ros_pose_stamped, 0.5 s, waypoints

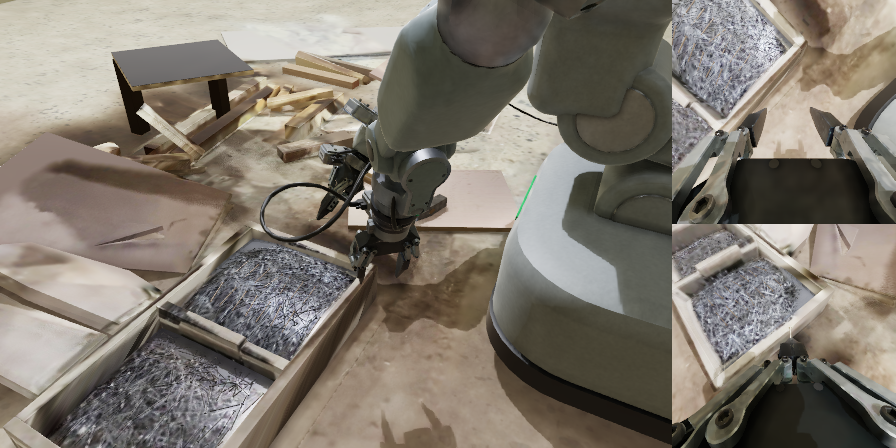R 409 125 136, 40 46 -79, 75 -66 0, 1. L 204 294 188, 19 -21 -96, -74 -67 0, 60. Camera -32 881 748, 38 -71 -59, -89 -46 -1
right_pose: {position: {x: 0.4089, y: 0.1248, z: 0.1360}, orientation: {x: -0.863, y: -0.387, z: -0.295, w: 0.135}}
right_gripper: {position: 0.0013}
left_pose: {position: {x: 0.2044, y: 0.2944, z: 0.1882}, orientation: {x: 0.906, y: -0.399, z: 0.130, w: 0.057}}
left_gripper: {position: 0.0598}

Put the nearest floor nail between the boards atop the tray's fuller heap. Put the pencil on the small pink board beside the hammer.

right_pose: {position: {x: 0.3875, y: 0.2017, z: 0.1310}, orientation: {x: -0.857, y: -0.399, z: -0.294, w: 0.137}}
right_gripper: {position: 0.0000}
left_pose: {position: {x: 0.1790, y: 0.3481, z: 0.2009}, orientation: {x: 0.915, y: -0.381, z: 0.121, w: 0.049}}
left_gripper: {position: 0.0601}
